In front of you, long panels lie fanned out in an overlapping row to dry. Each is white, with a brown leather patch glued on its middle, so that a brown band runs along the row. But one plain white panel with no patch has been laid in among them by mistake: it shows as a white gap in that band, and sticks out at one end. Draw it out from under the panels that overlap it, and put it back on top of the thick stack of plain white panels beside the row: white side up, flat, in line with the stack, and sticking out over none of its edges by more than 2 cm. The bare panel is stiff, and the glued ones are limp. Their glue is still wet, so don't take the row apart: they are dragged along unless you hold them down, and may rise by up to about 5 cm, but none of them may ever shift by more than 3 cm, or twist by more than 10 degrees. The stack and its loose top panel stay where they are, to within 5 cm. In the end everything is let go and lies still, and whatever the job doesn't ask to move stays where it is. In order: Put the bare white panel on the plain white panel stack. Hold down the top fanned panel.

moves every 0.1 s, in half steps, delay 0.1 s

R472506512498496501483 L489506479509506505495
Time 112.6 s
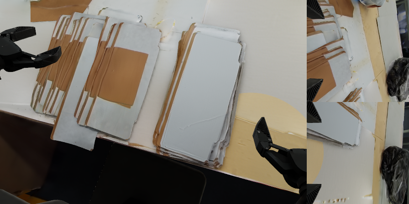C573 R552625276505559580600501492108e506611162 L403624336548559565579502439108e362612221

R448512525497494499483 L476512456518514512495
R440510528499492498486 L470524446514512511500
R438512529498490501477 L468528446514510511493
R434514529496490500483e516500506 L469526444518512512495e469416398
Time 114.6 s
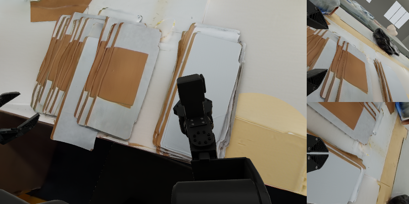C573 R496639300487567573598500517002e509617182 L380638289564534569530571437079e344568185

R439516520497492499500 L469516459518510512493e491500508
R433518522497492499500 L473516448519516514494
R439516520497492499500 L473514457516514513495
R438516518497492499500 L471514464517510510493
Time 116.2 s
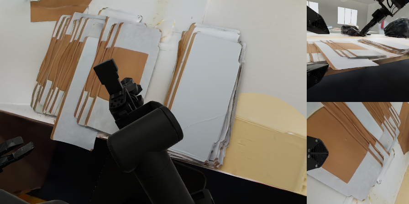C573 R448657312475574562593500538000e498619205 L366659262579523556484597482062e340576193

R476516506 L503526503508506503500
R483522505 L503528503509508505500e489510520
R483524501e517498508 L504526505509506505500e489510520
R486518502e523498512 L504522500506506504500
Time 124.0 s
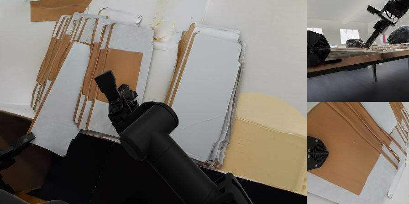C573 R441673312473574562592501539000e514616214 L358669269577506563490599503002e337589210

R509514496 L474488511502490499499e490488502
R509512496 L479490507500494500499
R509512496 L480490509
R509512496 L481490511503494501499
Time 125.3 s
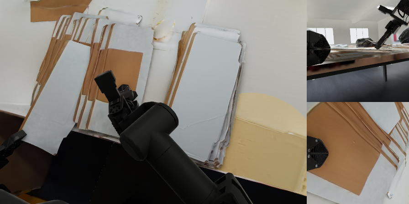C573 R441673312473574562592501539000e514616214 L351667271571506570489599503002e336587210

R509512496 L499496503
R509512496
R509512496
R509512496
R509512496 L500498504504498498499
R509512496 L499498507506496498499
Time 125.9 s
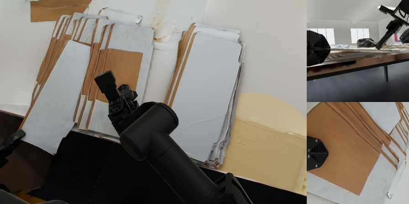C573 R441673312473574562592501539000e514616214 L351667271570506571489599503002e336587209

R509512496 L500496511504488498499
R509512496 L502494514501482497499
R509512496 L501492513501480497499
R509512496 L499492513502480499499
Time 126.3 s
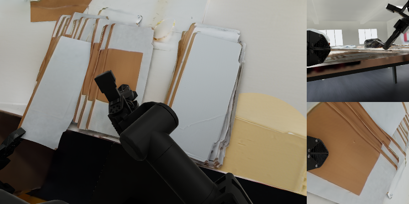C573 R441673312473574562592501539000e514616214 L350667273563505578489599503002e338587206

R509514496 L499492513502480499499
R509514496 L501492513502480499499
R509514496 L503496507502488499499
R509512496 L502496506502488499499
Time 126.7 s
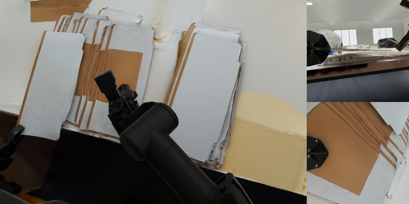C573 R441673312473574562592501539000e514616214 L350666276551504586489599502002e342586199

R509512496 L498496512500484500499
R509512496 L502496506500488500499
R509512496 L503496503
R509510496
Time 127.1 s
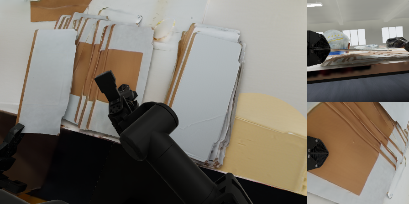C573 R441673312473574562592501539000e514616214 L349665277543503590489599502002e345586195

R509510496
R509510496
R509512496
R509512496
R509512496
R509512496
R515484494 L502500499497500499499
R520454491 L502500499496500500499
R515428495 L499500498496500500499
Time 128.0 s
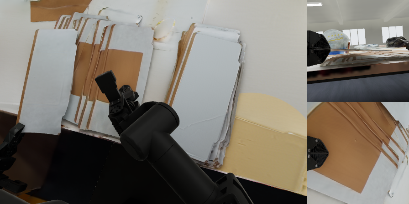C573 R443672311474575561592499539000e514616214 L350665278543504590489599501002e345586195

R523426499503502503500 L497500499497500499514
R537434495503504503500 L498500501497500499513
R546442491503506503500 L499500503498500501511
R552452490503508503500 L501500502
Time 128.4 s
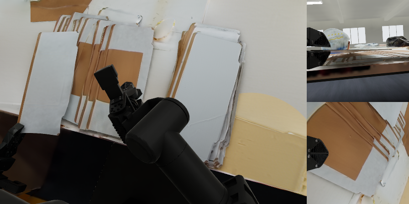C573 R449659309475574562593499538000e518615212 L350665277543505590489599499012e345585195

R562464488505508502500 Le487490506
R566470486504510500500e544490466 Le487490506
R567472484503510501500 L505502496497512499500
R567472488503508503500 L504500498497520499500
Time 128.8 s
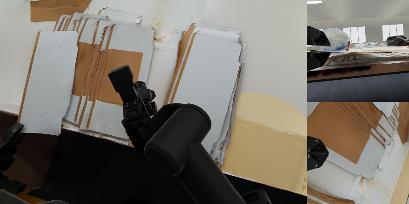C573 R462652307479573565595499532000e525613206 L350665277544506589489599499014e343584196

R569472488505510502500 L501502502498524501500
R568472486505510502500 L504502500498524501500
R567472484503510501500 L504502500496524500500
R568472486503510501500e525486458 L503500501496526500500
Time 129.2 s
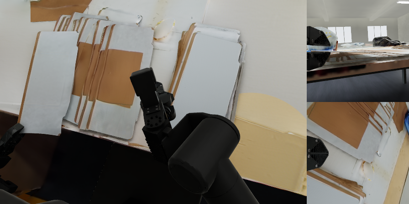C573 R476647304482571568597499526000e533610198 L350665277558507581489599499014e338584203

R569474488505508502500 L503500501498526501500
R569476483503508503500 L503502501498524501500
R573476483503510501500e526478454 L504502498497524499500
R570476485504510500500e521478454 L503502501498514501486
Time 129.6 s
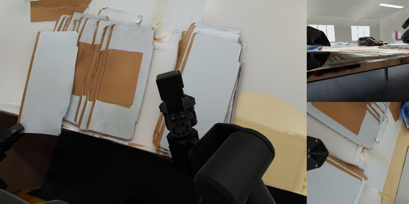C573 R490642301486569571598499520000e539606190 L351665276572508569489599499014e333583211

R569480483504510500500 L500502504498504501486
R571480482503510501500 L500500500500502500491
R568480481503508501500
R571480482504508500500
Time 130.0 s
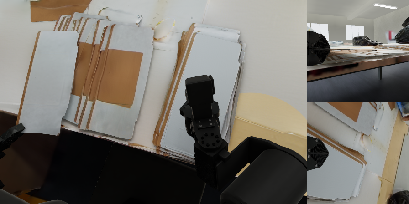C573 R504638298490567573599500514000e544600180 L351665276575509566489599498002e332584214

R570482480504508500500
R542490486502506499500
R542492486502506499500e502482469
R554488483503506501500
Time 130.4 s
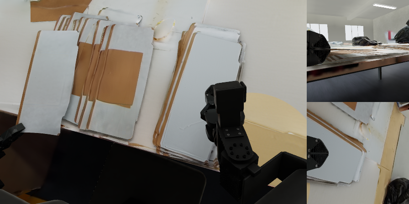C573 R515635295494566575600499509000e549592172 L351665276575509566489599499002e331583214

R573484481504510500500
R572486480504510500500 L503492501
R573490477504508498500 L506486504
R574492479502508499500 L506482504503498501499
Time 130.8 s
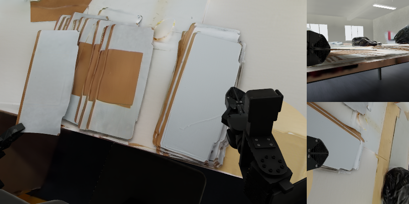C573 R528632292498563577600499503000e549586163 L352664276575509566489599499002e331583214

R574492479502510499500 L506480504
R574488479504510500500e477492462 L504482500502498499499
R567490479504510500500e474496465 L504484500502500499499
R546494486503508501500 L503490501
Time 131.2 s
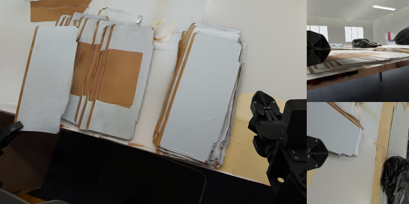C573 R543630288502562579600499498000e547582156 L353661277575508566489599501002e330580212

R536494488
R535492491502504499500
R537494490502506499500
R525494493
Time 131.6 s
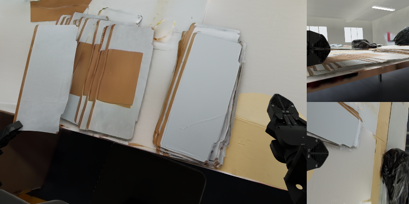C573 R551629286505561579600499494000e545581153 L353660277575508566489599501002e330579211

R524496494503504501500
R517496495
R513498494
R514496496
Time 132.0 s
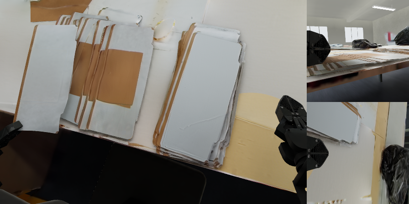C573 R555628285506560580600500492000e544581151 L353660277575508566489599501002e330579211

R514496496
R512496497502502499500
R510496498
R506498499
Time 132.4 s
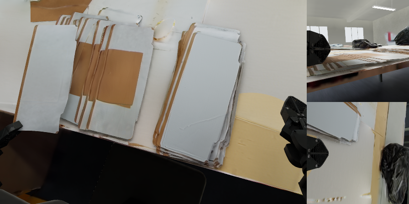C573 R557628284507560580600499492000e544580151 L353660277575508566489599501002e330579211

R504498500
hold
hold
hold
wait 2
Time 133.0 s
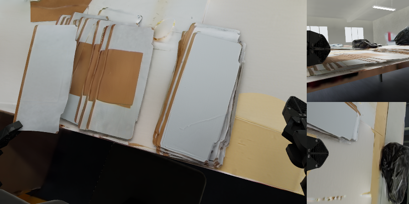C573 R558628284507560580600499491000e543580151 L353660277575508566489599501002e330579211

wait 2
L529490501501502502499
L557482501
L571472502502506499499
L542482501
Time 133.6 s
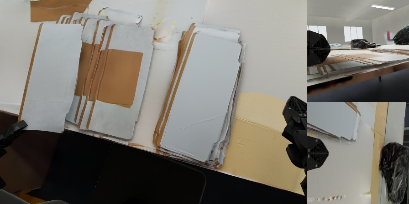C573 R558627284507560580600499491000e543580151 L361658278576509565488599501002e331576207

L542484501500504500499
L558486499499504503499
L574480499501506502499
L544486501
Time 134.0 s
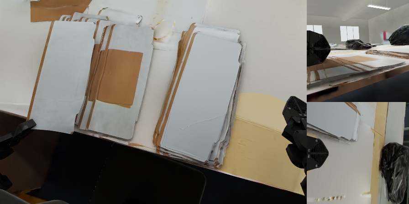C573 R558627284507560580600499491000e543580151 L372655278578510562487599501002e331573203

L545492498
L559498496501504502499
L577494492500506500499e505498491
L549496496e500498500
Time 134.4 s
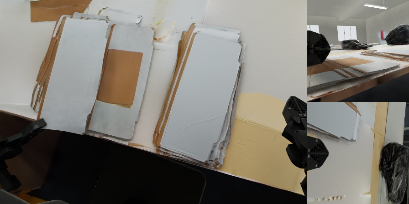C573 R558627284507560580600499491000e543580151 L382653278579510561486599501002e333573200

L550496494499506498499
L563500494500506500499
L578496494502506499499
L551496497
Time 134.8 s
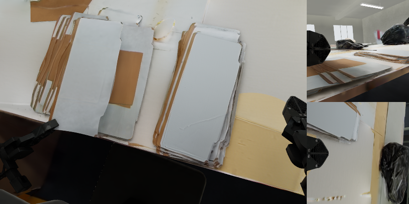C573 R558627284507560580600499491000e543580151 L394653277581511558486599501002e334573199

L549496498500504500499
L564500496499506503499
L578494494500506500499
L549494498
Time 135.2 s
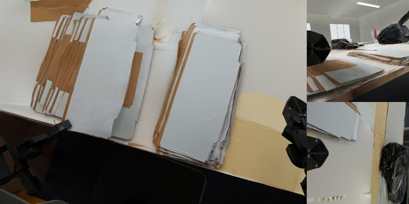C573 R558627284507560580600499491000e543580151 L405653276582512555485599501002e336575197

L549496496502502499499
L564502496503504501499
L580496493502506499499e510520502
L549496498e501512506
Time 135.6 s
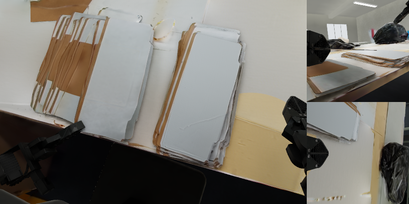C573 R558627284507560580600499491000e543580151 L417653275583513554484599502002e339578196

L551496493
L565502494500504500499
L580496493499504498499
L549496498
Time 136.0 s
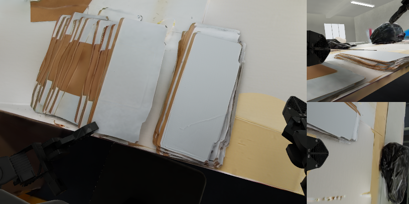C573 R558627284507560580600499491000e543580151 L428653274584513552484599502002e342581195

L549494496502504499499
L563500494
L580496493501504497499
L551496497e510520509
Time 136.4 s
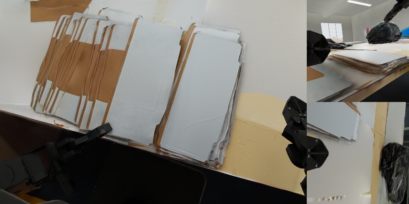C573 R558627284507560580600499491000e543580151 L440654273586514550483599502002e345585195

L551496497e507518512
L564502492501504502499
L578500488500506500499
L550496495
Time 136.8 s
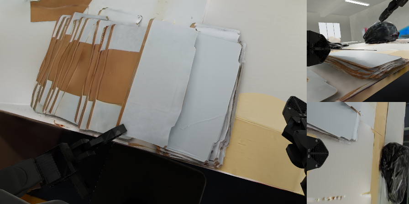C573 R558627284507560580600499491000e543580151 L451654272586514549483598502002e349590196

L550496495
L564504492501504502499e516528517
L579500492e517534525
L550498494
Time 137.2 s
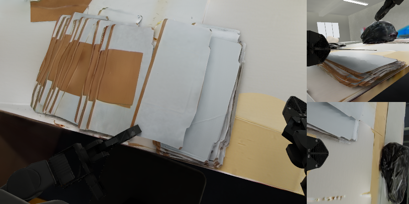C573 R558627284507560580600499491000e543580151 L463654271587514548483598502002e354595196

L545504489500504500499
L550512489
L553508488
L538504492e506520524
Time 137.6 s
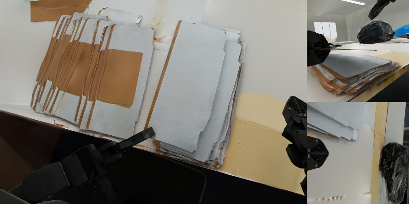C573 R558627284507560580600499491000e543580151 L472656269588515546482598502002e357599199

L530506494e498518529
L528510488
L523512488
L518508492
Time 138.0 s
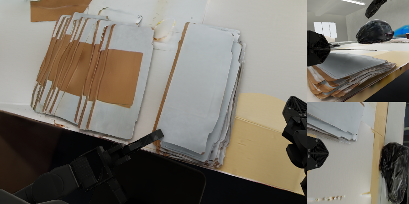C573 R558627284507560580600499491000e543580151 L478657268587515546482598502002e359602202

L515504495e497510519
L515502495e495512524
L514506492
L511506491
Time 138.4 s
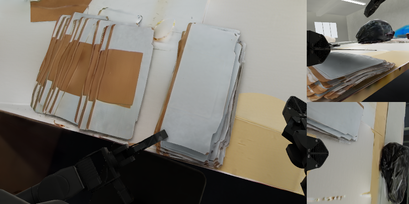C573 R558627284507560580600499491000e543580151 L481658267587514547483598502002e360604204

L510506493
L509502496
L506500498e494506516
Le492506517
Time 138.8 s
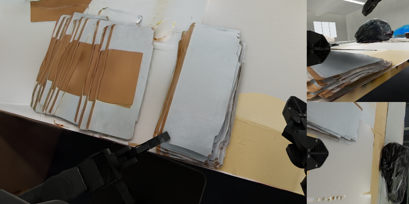C573 R558627284507560580600499491000e543580151 L482659267587514547483598502002e361605204

L502500495
L500502496
hold
hold
hold
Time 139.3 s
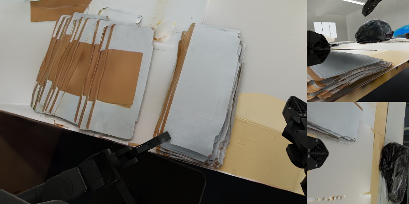C573 R558627284507560580600499491000e543580151 L483659266587514546483598502002e360605206

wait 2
L500508500
L500516500
L503512501489502509522
L506506499476500519522e481496511
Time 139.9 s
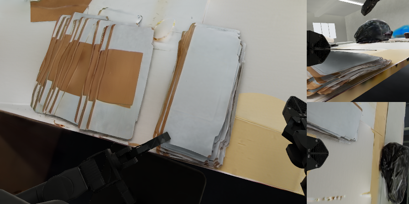C573 R558627284507560580600499491000e543580151 L483661266588516545481598501004e360606207

L503496501473500523522e478494510
L505494496473502523512
L503496497472500521510
L500500500472500521506
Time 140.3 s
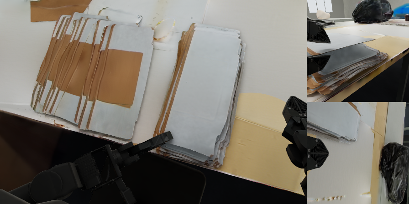C573 R558627284507560580600499491000e543580151 L483663266583540539464592482027e358605208

L492498492478500519506
L489494490485498511500
L483498477490498507500
L481500476494498502500e478486499
